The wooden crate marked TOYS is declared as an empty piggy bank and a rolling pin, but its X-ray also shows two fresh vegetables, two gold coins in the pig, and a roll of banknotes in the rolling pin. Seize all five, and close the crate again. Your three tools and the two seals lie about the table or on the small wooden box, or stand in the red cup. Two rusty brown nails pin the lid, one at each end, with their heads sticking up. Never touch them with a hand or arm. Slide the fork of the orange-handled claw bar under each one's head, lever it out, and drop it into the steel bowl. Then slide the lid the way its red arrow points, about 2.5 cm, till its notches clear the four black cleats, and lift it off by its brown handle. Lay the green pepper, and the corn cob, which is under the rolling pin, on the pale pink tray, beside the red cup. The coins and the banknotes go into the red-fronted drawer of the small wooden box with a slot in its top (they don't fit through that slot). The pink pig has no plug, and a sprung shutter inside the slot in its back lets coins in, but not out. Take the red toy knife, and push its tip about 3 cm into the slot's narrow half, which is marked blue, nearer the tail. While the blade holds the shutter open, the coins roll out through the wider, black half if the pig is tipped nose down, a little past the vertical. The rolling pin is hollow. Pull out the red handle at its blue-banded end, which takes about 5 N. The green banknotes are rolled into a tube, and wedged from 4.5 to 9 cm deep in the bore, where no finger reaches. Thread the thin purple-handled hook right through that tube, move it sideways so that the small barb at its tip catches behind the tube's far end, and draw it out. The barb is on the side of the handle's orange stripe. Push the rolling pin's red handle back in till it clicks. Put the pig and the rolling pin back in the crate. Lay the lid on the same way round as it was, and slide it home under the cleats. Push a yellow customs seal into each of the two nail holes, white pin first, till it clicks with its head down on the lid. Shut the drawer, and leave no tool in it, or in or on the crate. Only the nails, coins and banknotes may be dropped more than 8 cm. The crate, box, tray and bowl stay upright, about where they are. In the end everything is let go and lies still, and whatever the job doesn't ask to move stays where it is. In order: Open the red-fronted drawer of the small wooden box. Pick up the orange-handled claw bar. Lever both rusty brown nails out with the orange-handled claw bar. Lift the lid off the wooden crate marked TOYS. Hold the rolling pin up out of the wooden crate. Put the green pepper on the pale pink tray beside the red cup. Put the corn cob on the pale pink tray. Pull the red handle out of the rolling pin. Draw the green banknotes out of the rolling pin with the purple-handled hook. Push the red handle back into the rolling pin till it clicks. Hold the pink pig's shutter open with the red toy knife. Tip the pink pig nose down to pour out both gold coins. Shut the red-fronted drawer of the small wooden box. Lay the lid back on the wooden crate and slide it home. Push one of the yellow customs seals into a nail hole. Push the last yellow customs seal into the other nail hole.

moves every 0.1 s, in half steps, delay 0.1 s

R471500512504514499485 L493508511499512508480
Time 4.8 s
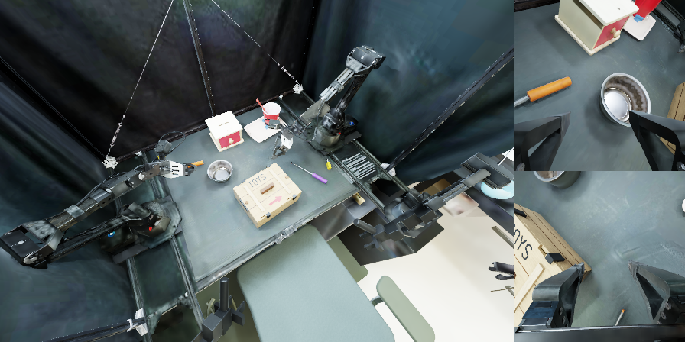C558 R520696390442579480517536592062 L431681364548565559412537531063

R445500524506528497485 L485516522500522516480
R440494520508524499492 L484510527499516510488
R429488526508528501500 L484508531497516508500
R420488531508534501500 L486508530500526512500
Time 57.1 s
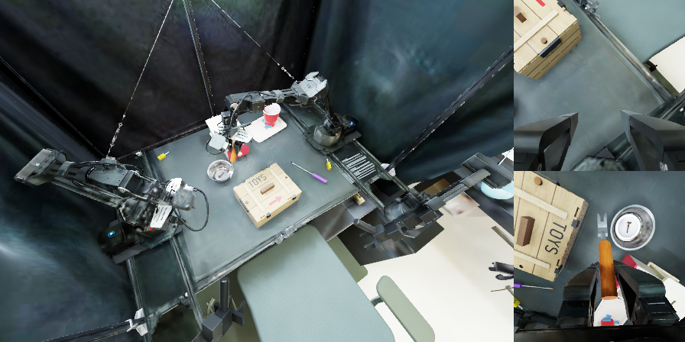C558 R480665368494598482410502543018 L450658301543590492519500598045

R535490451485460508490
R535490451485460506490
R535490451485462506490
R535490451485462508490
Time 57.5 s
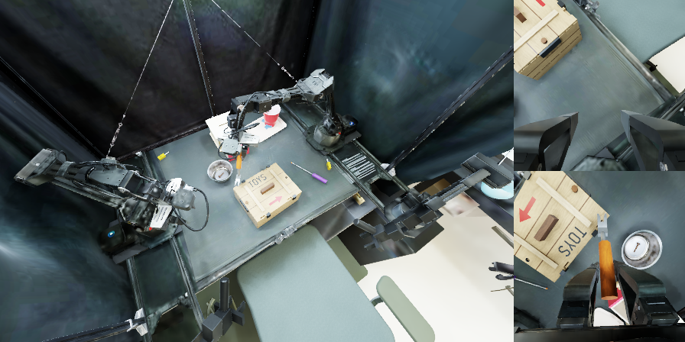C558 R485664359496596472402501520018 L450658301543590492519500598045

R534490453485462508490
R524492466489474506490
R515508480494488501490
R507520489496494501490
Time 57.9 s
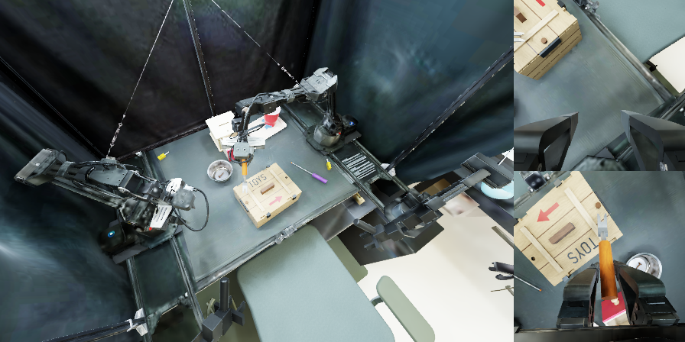C558 R490664352499594465400499501018 L450658301543590492519500598045

R505522491
R503522494
R505518493
R505516493
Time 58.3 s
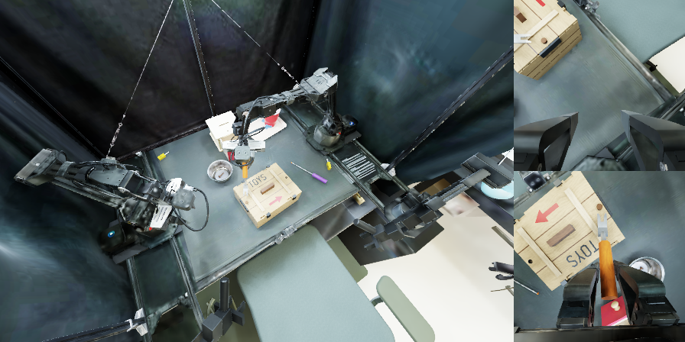C558 R491667350499593464400499499018 L450658301543590492519500598045

R503516494
R503518494
R503518495
R504514497
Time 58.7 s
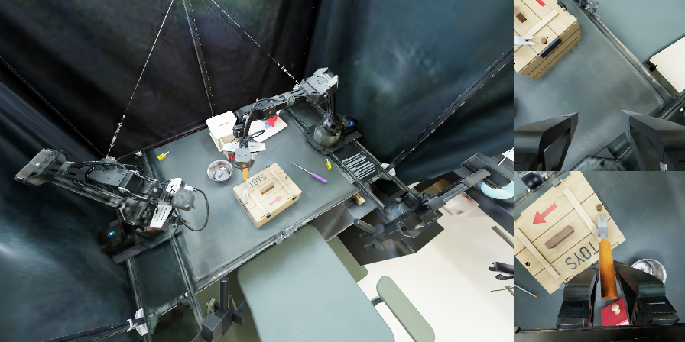C558 R491669350498593464400498499018 L450658301543590492519500598045

R504508497
R504506497
R504506497
R504504497
R504506497
R504506497
R502504500
R502506500
R502506500
R504506497
R502504498
R502506500
R502506500
R502506500
R504506497
R504506497
R502504500
R504506497
R504506497
R502506500
R504504497
R502506500
R502504500
R502506500
R504512497
R505518495
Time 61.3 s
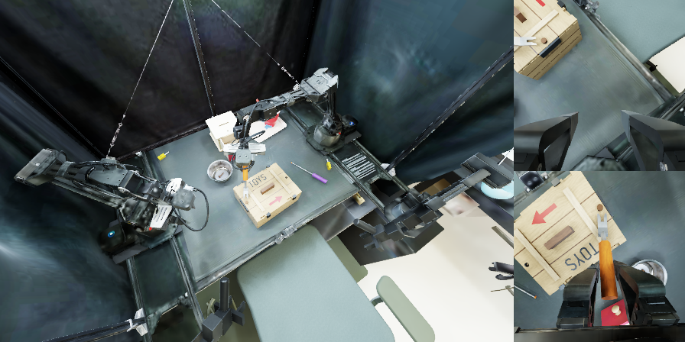C558 R491670349498593464400498499018 L450658301543590492519500598045

R505522495
R505524495
R505522495500498498490
R505522495
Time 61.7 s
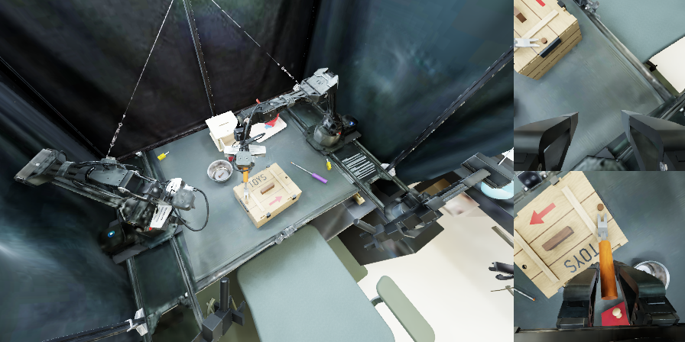C558 R491673349498593464400498499018 L450658301543590492519500598045

R505522491497498496490
R505522489494496497490
R502520488492498499490
R501518490492500499490
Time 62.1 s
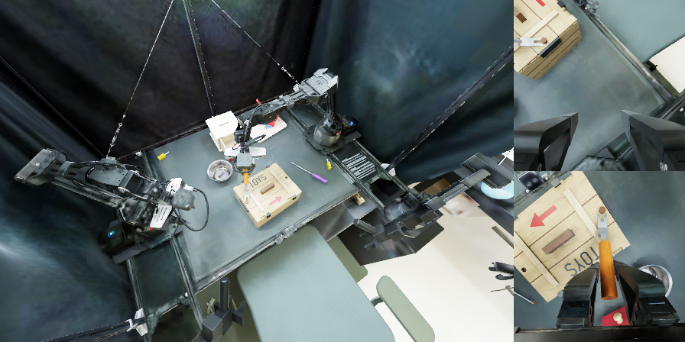C558 R491674347499592461400498498018 L450658301543590492519500598045

R499518496490500499490
R500514500488500500490
R500516500486500500490
R502514500484500498490
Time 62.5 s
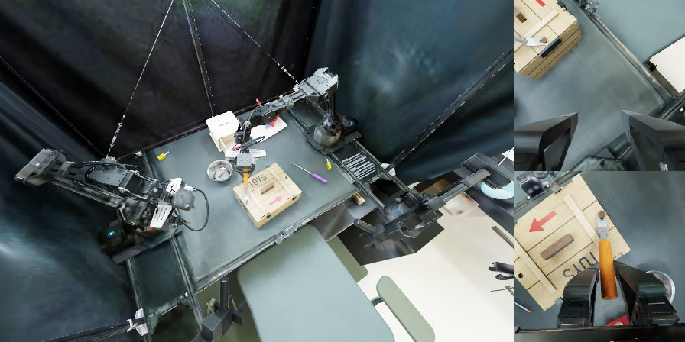C558 R491676346499590455400498498018 L450658301543590492519500598045

R504516497484500498490
R502518500484502498490
R502510502490502499490
R503504504
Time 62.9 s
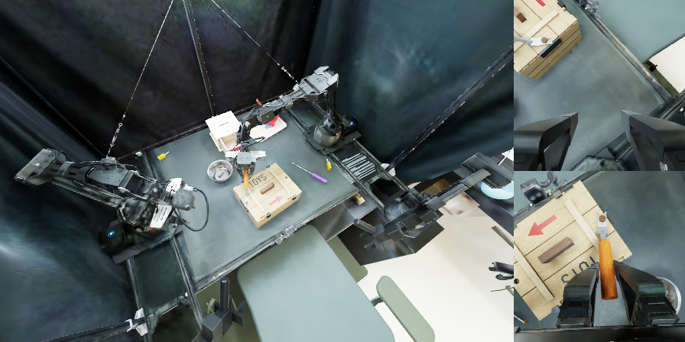C558 R491678345500585447400498498018 L450658301543590492519500598045

R500502502
R502504502
hold
R501504504
hold
R501508504490500499490
R501518508482500499490
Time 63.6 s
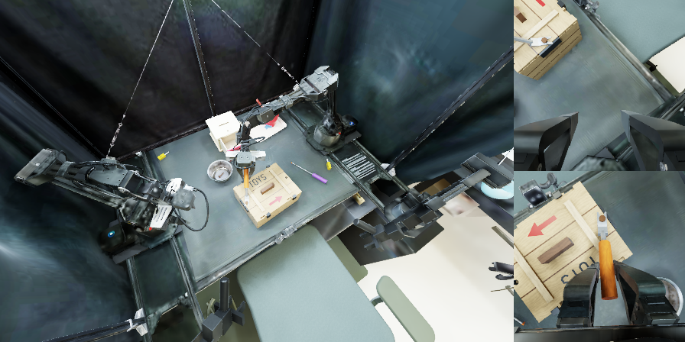C558 R491679345499584446400498499018 L450658301543590492519500598045

R503520508477500497490
R501518508475500497490
R501520508475500497490
R503522506475500497490
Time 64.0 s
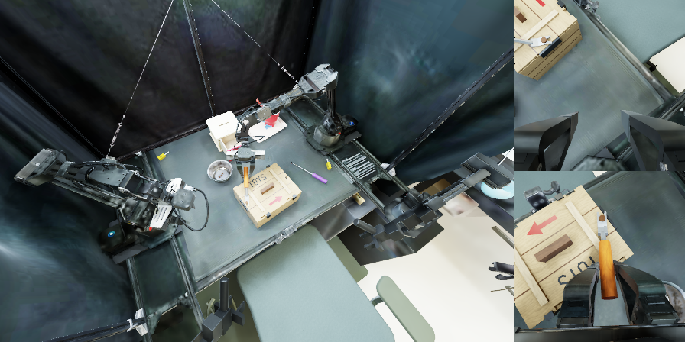C558 R491681346500576435400498498018 L450658301543590492519500598045

R503524506477502497490
R503528506477502495490
R503526504477502495490
R503526504475502493490
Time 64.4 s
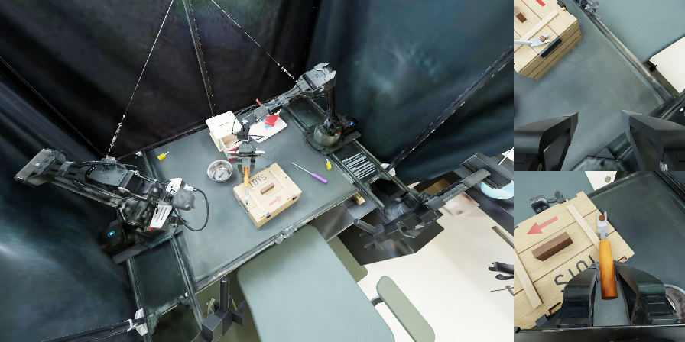C558 R491683348500566425400497498018 L450658301543590492519500598045

R505526503475502493490
R503526506475502493490
R503514506481502495490
R503504506487502494490
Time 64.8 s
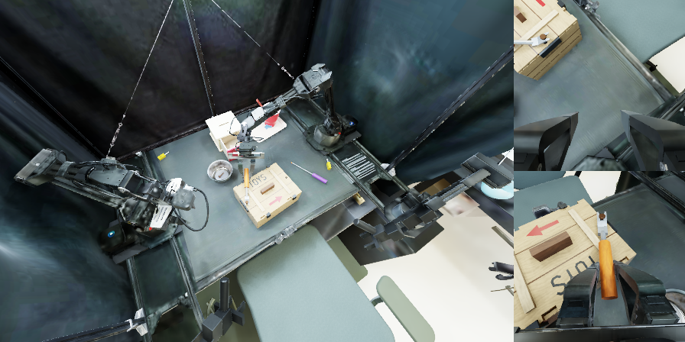C558 R491685348500554416400497498018 L450658301543590492519500598045

R501486504494500497490
R497474505
R498464502504500499490
R496452499506500501490
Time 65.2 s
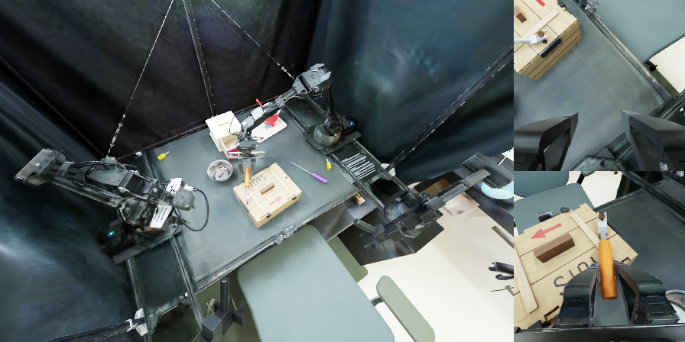C558 R492684348501551414400500498018 L450658301543590492519500598045

R496446499508500503490
R497444496508498503490
R499462494506498503490
R501476494
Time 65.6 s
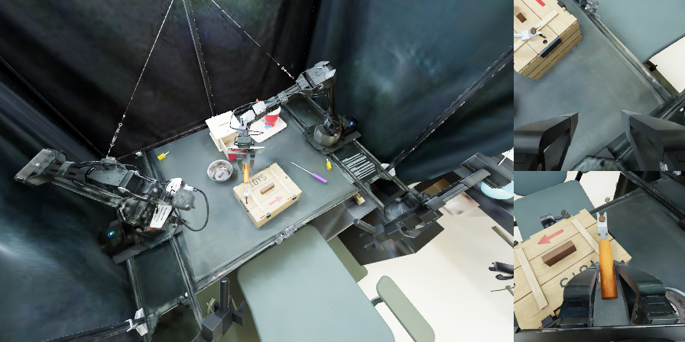C558 R491677348500556417400500499018 L450658301543590492519500598045

R497486496
R499488494
R497488496
R497488496
R497488496
R497486494
R497486494
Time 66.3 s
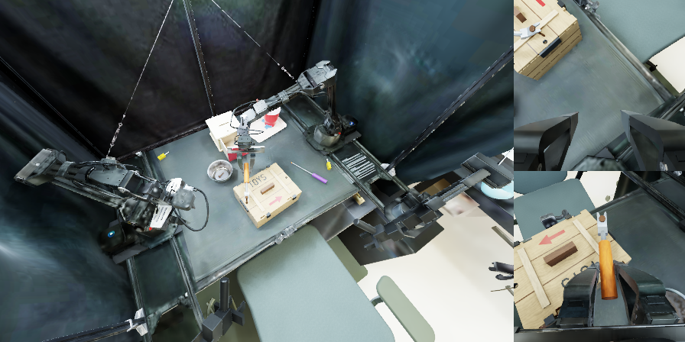C558 R491676348501557418400500499018 L450658301543590492519500598045

R499490496
R499492496
R499494496
R500494498
R500494498
R500494498
R500494498
R500494498
R499494496
R499494496
R499492496
R500494498
R500494498
R500494498
R499494496
R499494496
R495498525502516498490
R487500554503534495490
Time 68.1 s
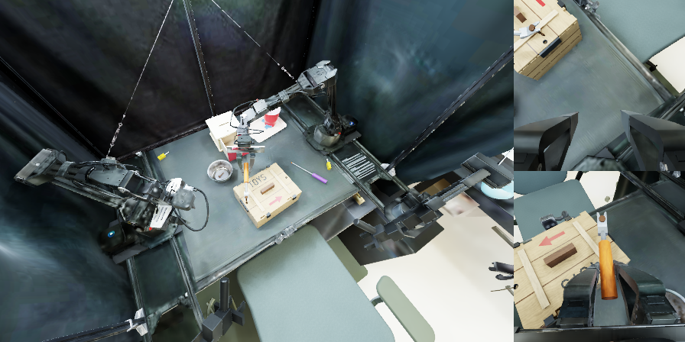C558 R491675348500557418400499500018 L450658301543590492519500598045

R482502575505544495490
R478502586505548495490
R479504584505548495490
R481506579507548495490
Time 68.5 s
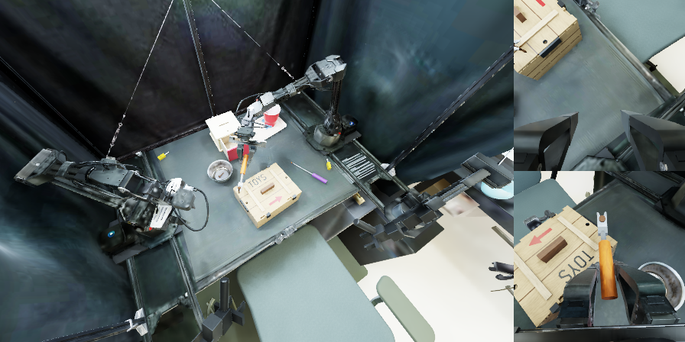C558 R488674359481559422403500523018 L450658301543590492519500598045

R479506580507548495490
R481508581507546495490
R481510583507546495490
R481510583507546495490
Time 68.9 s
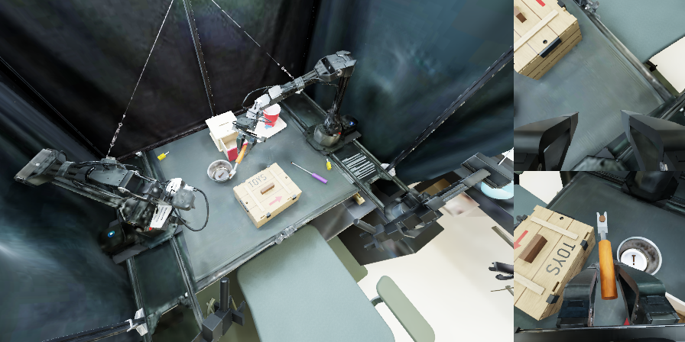C558 R484673372462562432413501550018 L450658301543590492519500598045

R481510581507546495490
R481512581509546495490
R482522561514534488490
R482532543522524481490
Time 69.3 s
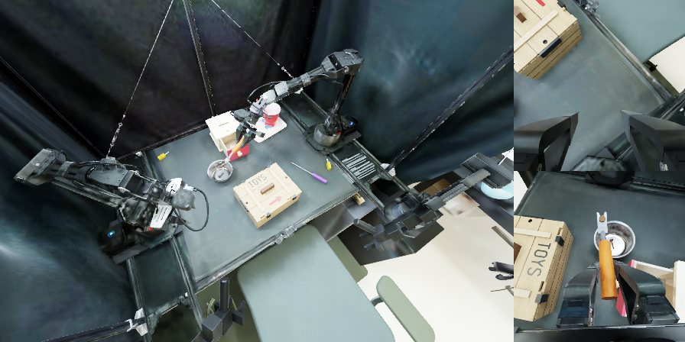C558 R481672384447566447430502571018 L450658301543590492519500598045

R481534521527512476490
R480534501532502471490
R480522489534496467490
R478508487534496467490
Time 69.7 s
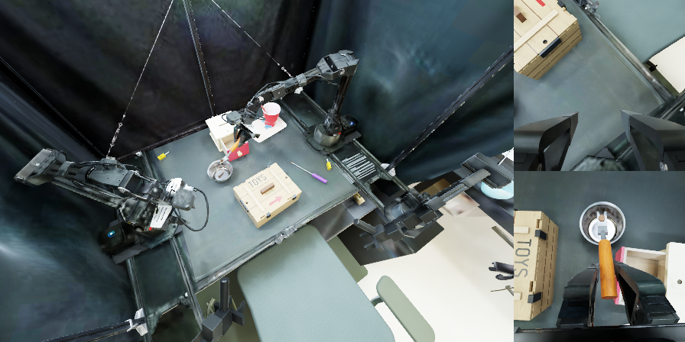C558 R478677388455580461437502578018 L450658301543590492519500598045

R474498489534496467490
R474494487534498467490
R476494487532498469490
R478492489529498474490
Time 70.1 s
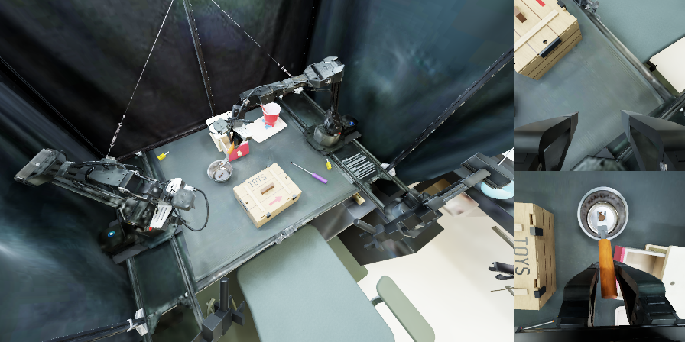C558 R475676385474594477437501577018 L450658301543590492519500598045

R481496493523500477490
R486500498514500486490
R483496494518500483490
R479490491523500475490
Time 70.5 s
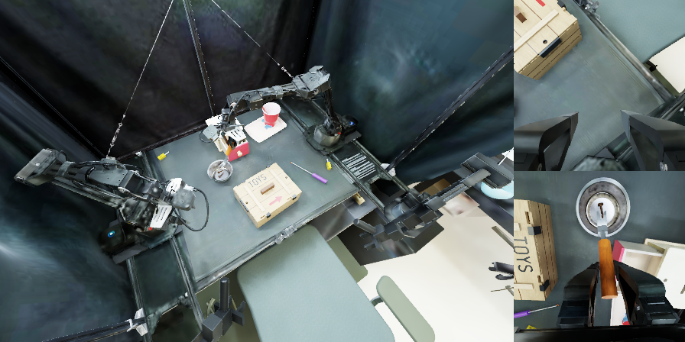C558 R473674384487598489436500577018 L450658301543590492519500598045

R486494490518500481490
R495498495509500491490
R494500501
R495502505
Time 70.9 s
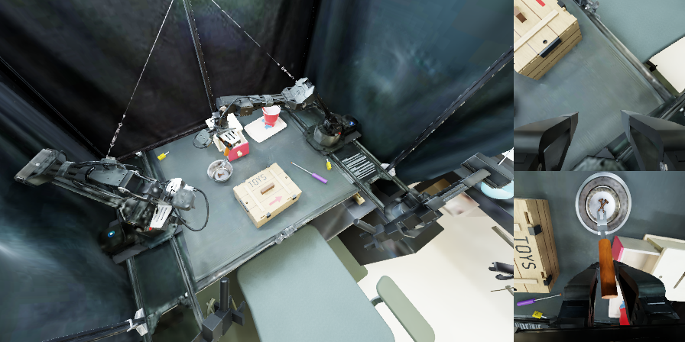C558 R471673382497600497436500577018 L450658301543590492519500598045

R495504505
R495504505
R496504503
R495504505
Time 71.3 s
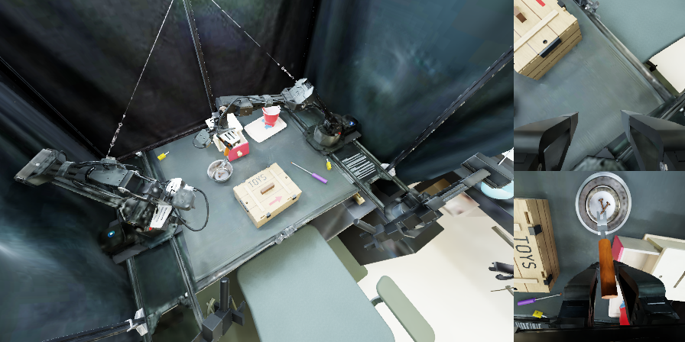C558 R471673382497600497436500577018 L450658301543590492519500598045

R495504505
R495504505
R495504505
R494504503
R496502503
hold
R496502503
hold
R498502502
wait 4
R515502504497502508490 L525508517500490498495
R527500508493506519490 L551516531501482494495
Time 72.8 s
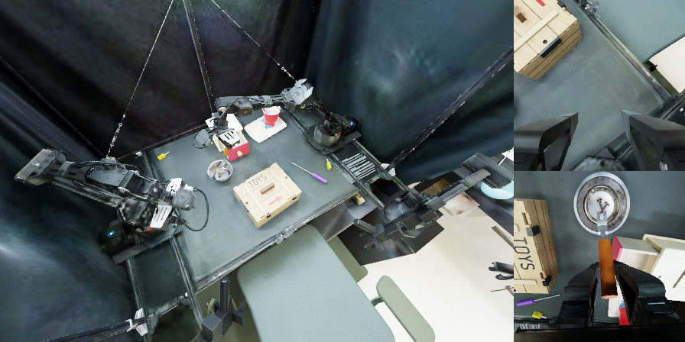C558 R471674382496600498436500577018 L450658301543590492518500598045

R538492509489508526490 L567522543503476492500
R529488506492506517490 L545518532503484494500
R531500506492506517490 L545518532501484494500
R535508503491506519490 L556518537503480492500
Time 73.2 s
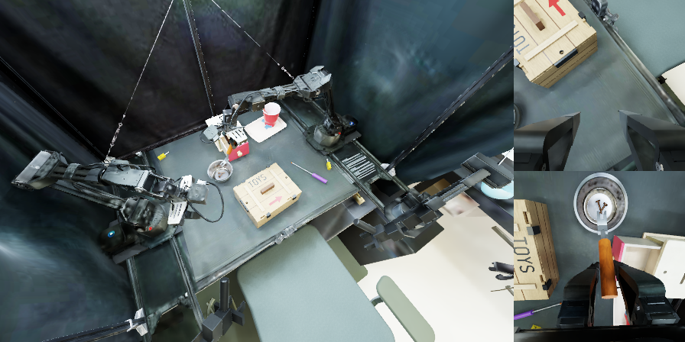C558 R475673384485599493440496580018 L460661306547588498508498600041

R539506503487506524490 L565520543503476490500
R541514502487506524490 L569516545502476488500
R539524503485506524490 L571514545502476488500
R539528503485506524490 L573510546504476485500
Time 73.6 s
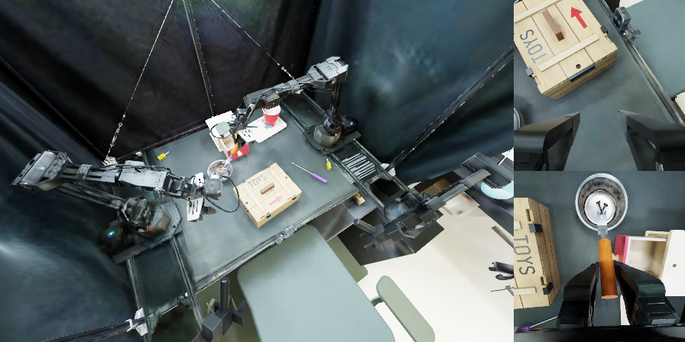C558 R481675385470595487445494583018 L470666313551586505494497600041

R537532503485506524490 L573508546504476485500
R539534503485504522490 L575508546504476485500
R536536501485504522490 L573508546504478485500
R539536503485504522490 L571508547504478485500
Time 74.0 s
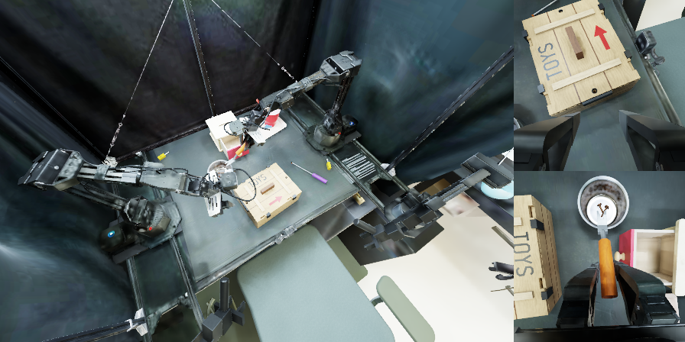C558 R486679386456587480449494586018 L483669320555582515478497598041

R538538501483506523490 L571508549504476485500
R539538503485506522490 L571508547506478487500
R539540505487506522490 L573504546506478485500
R539540505487506522490 L573504548506478485500
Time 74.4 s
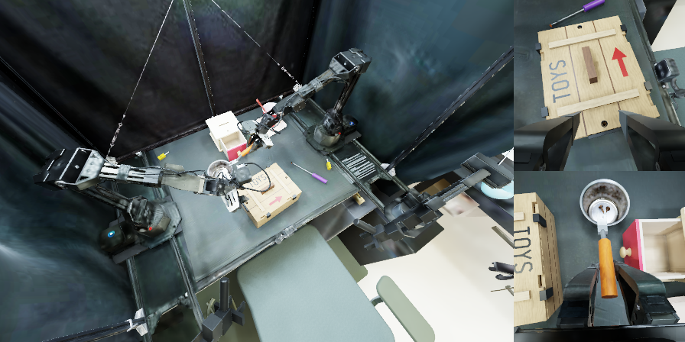C558 R492684386442577474453495588018 L495673328557578524464498593041

R539540503487506522490 L571504547506478485500
R539542505487506522490 L571502547506478485500
R541542506485504522490 L571502549506480487500
R541542506485502522490 L571502549506480487500
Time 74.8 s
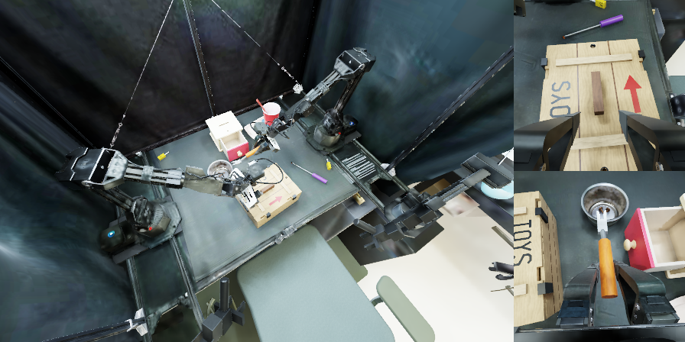C558 R497688387430565470459497591018 L507677335558574534450499587041

R539558505489498520490 L545494534505486491500
R537570503492500515490 L521486517503496494500
R533570505493502509490 L507480509503498495500
R527564504 L503480510
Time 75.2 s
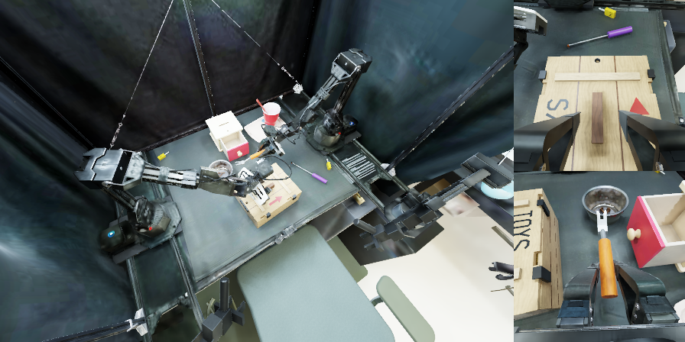C558 R502695387421552466460499592018 L514679339557572539444499583041

R519556503500500500490 L503480508
R515552504 L501482506
R515544504 L501482506
R517540504 L501482508
